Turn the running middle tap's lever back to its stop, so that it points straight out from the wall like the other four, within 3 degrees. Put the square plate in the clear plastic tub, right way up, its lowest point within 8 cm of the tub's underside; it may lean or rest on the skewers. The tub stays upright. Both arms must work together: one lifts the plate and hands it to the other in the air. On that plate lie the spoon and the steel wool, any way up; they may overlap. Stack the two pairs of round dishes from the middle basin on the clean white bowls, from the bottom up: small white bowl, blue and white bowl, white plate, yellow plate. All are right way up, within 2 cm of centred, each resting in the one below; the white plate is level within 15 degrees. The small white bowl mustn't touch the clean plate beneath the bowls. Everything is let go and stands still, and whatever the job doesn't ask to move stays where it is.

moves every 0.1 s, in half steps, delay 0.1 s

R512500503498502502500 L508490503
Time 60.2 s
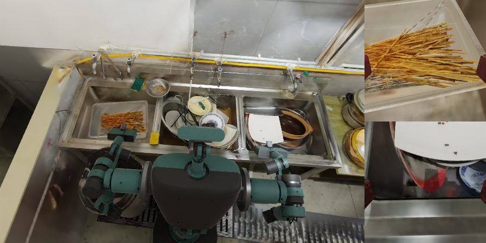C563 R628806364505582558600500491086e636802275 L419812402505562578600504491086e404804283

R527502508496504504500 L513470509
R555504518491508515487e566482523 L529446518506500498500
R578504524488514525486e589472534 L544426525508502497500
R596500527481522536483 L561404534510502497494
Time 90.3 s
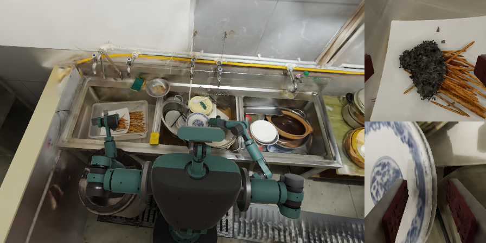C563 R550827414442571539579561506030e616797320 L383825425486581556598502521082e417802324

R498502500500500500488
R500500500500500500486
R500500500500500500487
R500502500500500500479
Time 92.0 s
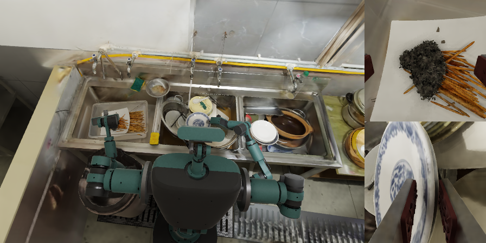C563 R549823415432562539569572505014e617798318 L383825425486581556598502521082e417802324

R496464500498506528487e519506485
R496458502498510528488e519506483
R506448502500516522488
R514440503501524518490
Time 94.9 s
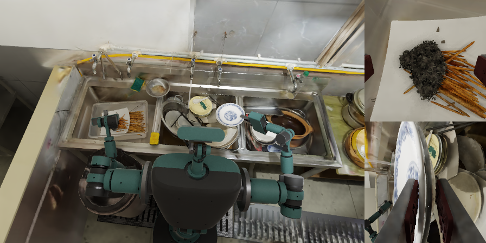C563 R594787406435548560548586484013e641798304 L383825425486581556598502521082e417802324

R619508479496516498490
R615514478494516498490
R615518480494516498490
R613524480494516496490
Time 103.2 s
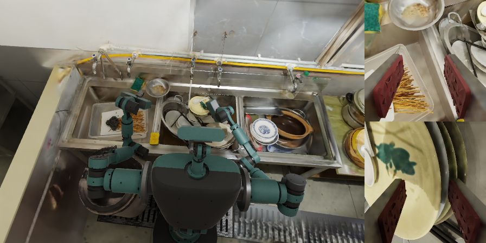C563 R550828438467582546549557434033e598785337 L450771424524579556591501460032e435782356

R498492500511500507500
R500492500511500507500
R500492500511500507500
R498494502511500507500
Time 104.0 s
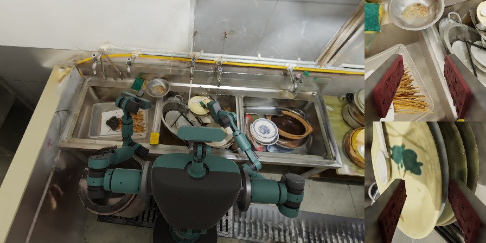C563 R549827439459572556543569442033e601790330 L450771424524579556591501460032e435782356

R495504510509502507500
R497504512506500504500
R499504514
R503504508502500502488
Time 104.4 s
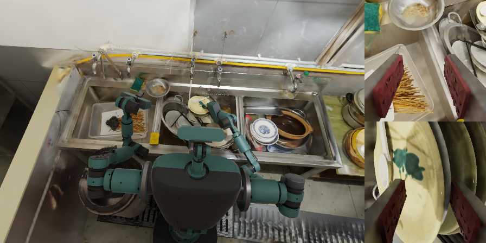C563 R548828441457568559541573445033e599791328 L450771424524579556591501460032e435782356

R504506500500502502488
R504506496500500500486
R506506496500500500490
R504504498500500502482
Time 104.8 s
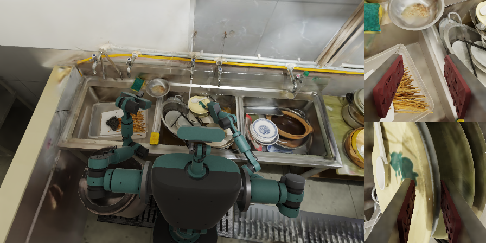C563 R549829442457568559540573445017e600791328 L450771424524579556591501460032e435782356

R502500500502500502485
R500498500502500500488
R500498500500500500488
R502498500500500500489
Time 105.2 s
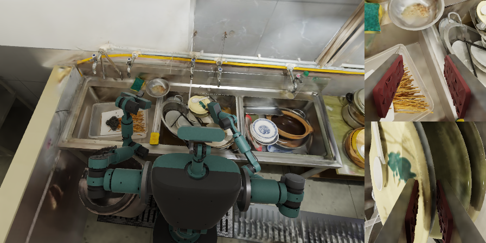C563 R549829441456567560540574446012e600792328 L450771424524579556591501460032e435782356

hold
hold
hold
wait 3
R502488496504498500490 L514500501500502502500
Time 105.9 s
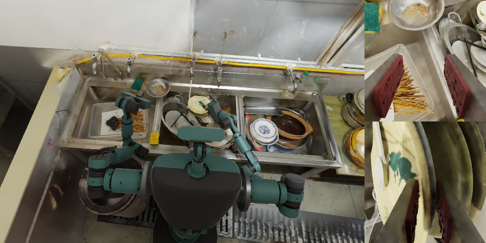C563 R549829441456567560540574446012e600792328 L450771424524579556591501460032e435782356

R503478492510494497490 L530502500500504502500
R509456483518486497490 L564508501502508504500
R512436475524480496490 L592512503505510508500
R509420455520470499490 L621514503505514510500
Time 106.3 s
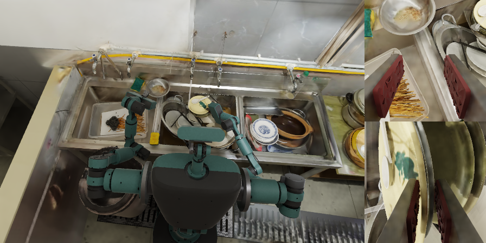C563 R550824439454564562545577454011e602794325 L457772425524579556590503457032e438782356

R505416435514462499490 L637516502505516512500
R501422436508460499490 L642516502505516512500
R497434436502462500490 L643516504505516512500
R499454456500474500490e517494513 L643514504505518512500
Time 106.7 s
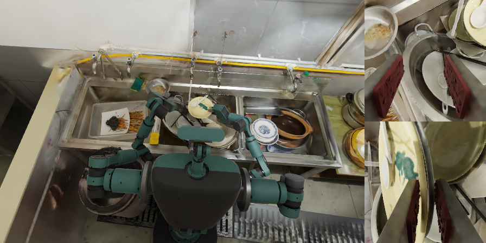C563 R551808427439558554555580476011e613796323 L484775426524579556584512448032e447781353

R498470474500484500490e501496508 L641514504505518514500
R499486490500494502490 L625512503503514512500
R498494498 L608510502503512508500
L591518511504510506500
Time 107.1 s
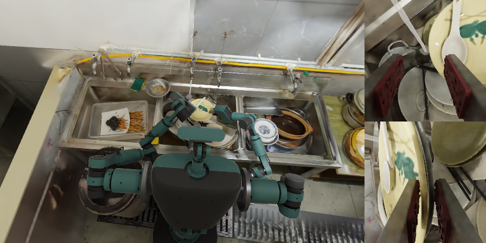C563 R550801421432558546558580484011e616795325 L516780427523580555575521438032e459774353

L578530518502508506500
L546532521500504504500
L521524518
L507514510
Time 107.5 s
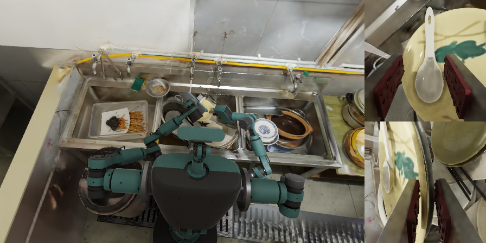C563 R550801421432558546558580484011e616795325 L529785429523580555571525434032e464769354

L502504504
hold
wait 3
L502508504500502496500
L505518508500502494500
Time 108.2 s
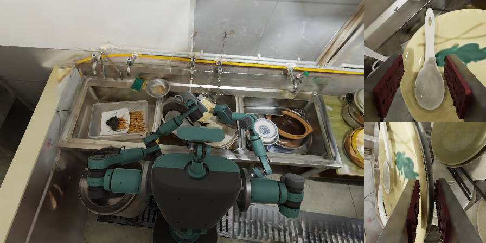C563 R550801421432558546558580484011e616795325 L530786431524580556571525434032e464769354

L509538515497502488500
L514556521493504482500
L512552521495502488500
L511538517498500494500
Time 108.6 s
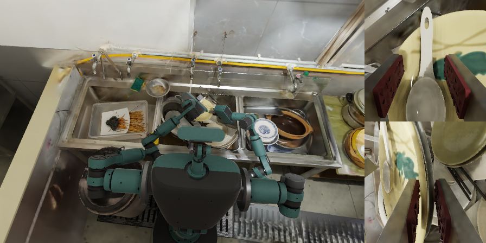C563 R550801421432558546558580484011e616795325 L532794435532578553572516433032e461772353

L509524511
L505514508
L502506504500500500484
L502502502500500500484
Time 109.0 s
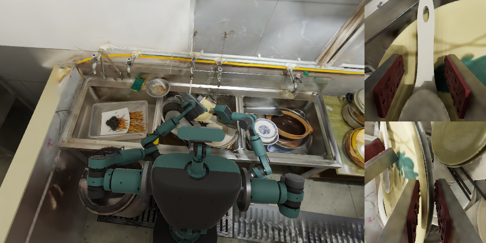C563 R550801421432558546557580484011e616795325 L533800437533578552572515432027e461773353

L500500500500500500478
L500500500500500500482
L500500500500500500484
L500500500500502500484
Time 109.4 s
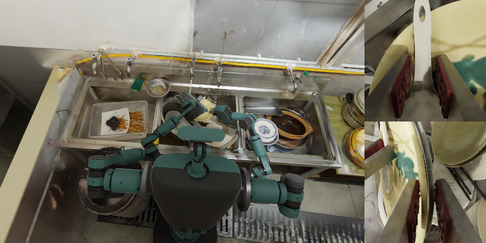C563 R550801421432558546557580484011e616795325 L533800437533578552572515432017e461773353

L500500500500502500484
hold
hold
L500486498
L498474496
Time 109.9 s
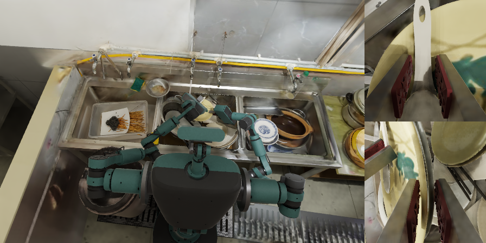C563 R550801421432558546557580484011e616795325 L533800437533579552572514432017e461773353

L481448493500498500490
L467430488500496498490
R514500497 L435442491500492496490
R526498494498502500490 L407466493498488494490
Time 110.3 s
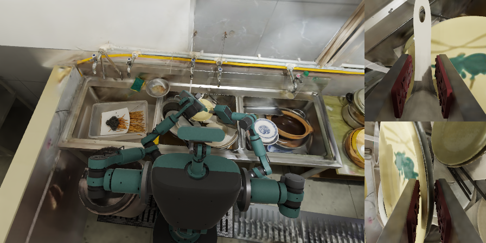C563 R550801421432558546557580484011e616795325 L530790435533579552573514433017e461771354

R551492486496506500490 L379480495496484494490
R575490481496508500490 L365484494496482494490
R603490476496510500490e538510475 L359490494497480492490
R620488471494512500490e546510471 L357500494495480492490
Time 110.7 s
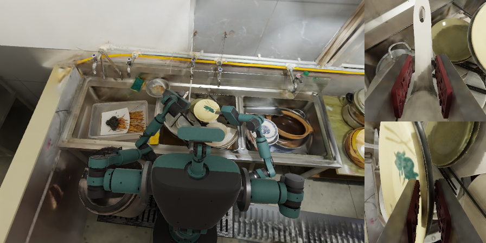C563 R560799418433558547556580481011e621796323 L507783434531578554580509441017e452778353

R630490468494512500490 L357512494495482492490
R630494468494512500490 L361516494497482492490
R630498468494512500490 L359524494496480494490
R630498466494512500490 L361526494496480494490
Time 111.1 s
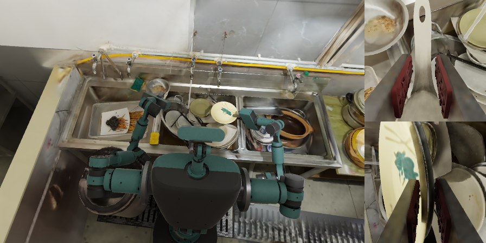C563 R586797412437560550554580472011e632797316 L477784433528577557589502454017e441786350

R632504466492514501490 L361532494495482492490
R630506468492514501490 L363536492497482492490
R630508468494512500490 L365540494498482494490
R630510468494512500490 L365546494496482494490
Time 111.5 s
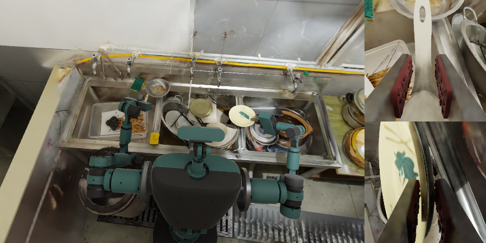C563 R617798404442562553550578462011e646795308 L444791432523578558595495468017e427793344

R624514469494512500490 L369554493495482492490
R618518469494512500490 L371560493497482492490
R604526472494512500490 L377572493498484494490
R593532477494510500490 L383580494498484494490
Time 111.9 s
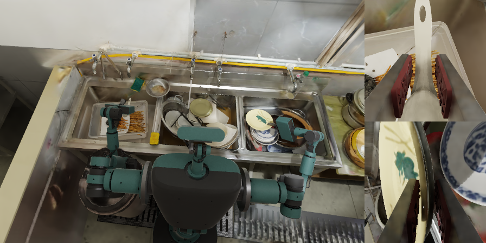C563 R639800399446564555547577456011e655793302 L420801431521578560597490480017e417797337

R567548483496506502490 L407600495496488494490
R549562486498504502490 L425618493498490496490
R524552492 L457614493498494498490
R506536498 L480602495e491512459
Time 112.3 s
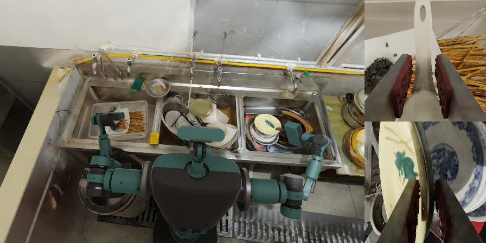C563 R656811395449565556544576452011e658792296 L398825430517578560598486490017e410800326

R500516500 L494568500e492508473
R500504498 L498542500
L500518500
hold
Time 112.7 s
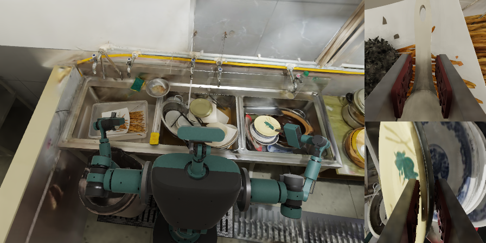C563 R656814395449565556544576452011e657793295 L396838429517579559599486490017e409802321

hold
hold
R504518500 L502510500
R508534499500502502490 L502522500
R506536500 L502532502
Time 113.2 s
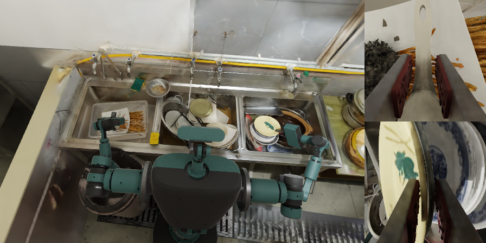C563 R657817395449565556544576452011e657793295 L396839430517578560599486490017e409802320

R502534500 L502540500
R500520500500502500514 L502536500502498500490
R500508500500502500505 L502530500
R500502500496498494500 L502516500500500498514
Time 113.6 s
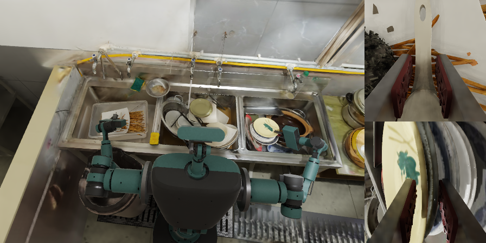C563 R657821395449564557542577452018e656794294 L397846430517578560599486490018e410803319

R500500498491498491500 L500504500500500498508
R500498498489498485504 L500500500500500500514
R502496500487496481500 L500500500500500500509
R502494500485496481507e521480518
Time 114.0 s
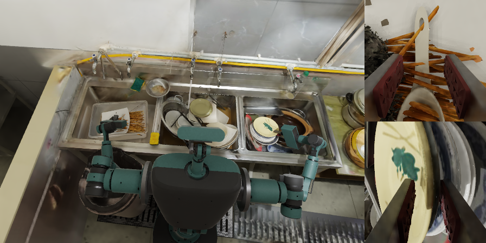C563 R657822395452570553546572448018e656793295 L398848430518578560598485490032e411803318

R502494502485498481506
R504496500487496481508 L498488498
R504496500487496483506 L498478496
R510502493489498485507 L497452490
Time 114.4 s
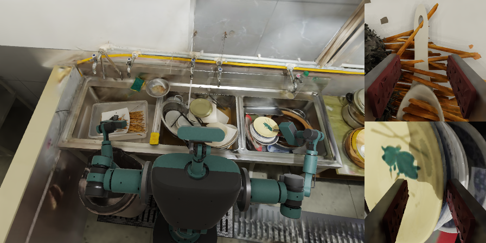C563 R657821395462582542558557441030e660790300 L398847429518578560598485490036e410803318

R515510487489498485505 L497430486
R517492483493498490500 L495404484
R515470483 L495386484
R515460483 L495378488
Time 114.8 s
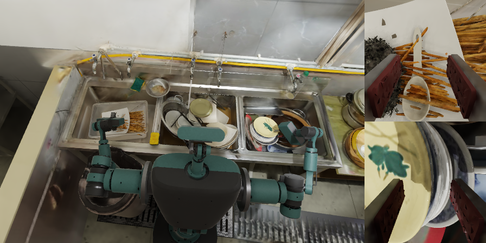C563 R659820392469588537563548439036e662787302 L397831426518578559598485490036e409802320

R515458483 L495378490e463480545
R515456483 L496396494e463478543
R515456483 L496414494
R513464487 L498442496
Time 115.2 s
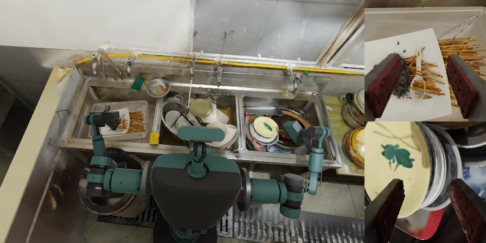C563 R662810389469588537563548439036e666785302 L395807424517578560598485491036e403799328

R511472489 L500464500
R506484494 L500484500
R504496498 L500496500
hold
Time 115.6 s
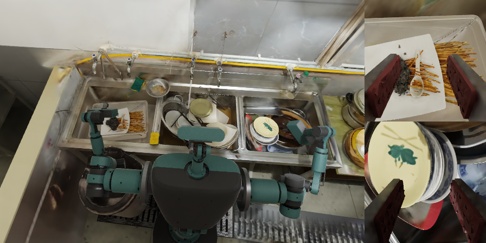C563 R664805387469587537563548439036e668783302 L395801424517578560598485491036e401797332

hold
hold
hold
hold
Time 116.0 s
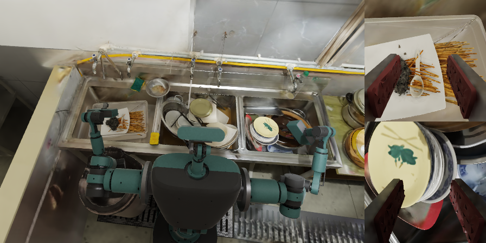C563 R664805387469587537563548439036e668783302 L395801424517578560598485491036e401797332

hold
hold
hold
hold
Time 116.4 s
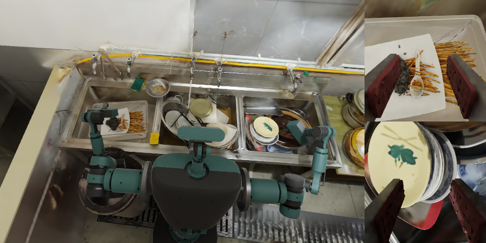C563 R664805387469587537563548439036e668783302 L395801424517578560598485491036e401797332

hold
hold
hold
hold
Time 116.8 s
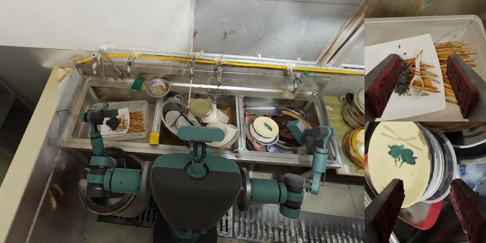C563 R664805387469587537563548439036e668783302 L395801424517578560598485491036e401797332

done
